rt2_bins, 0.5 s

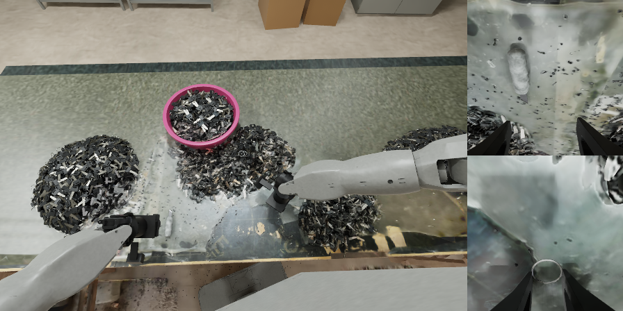R 347 -214 12, -3 1 -100, 52 -85 -3, 25. L 417 241 101, 21 -13 -97, 36 93 -5, 57. Base. Head -20 63. Camera 179 33 897, 43 -16 -89, -35 -94 0

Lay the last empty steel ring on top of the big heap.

0 132 137 169 149 118 129 232 128 128 128 128 128 128 92 128 128 128 128 128
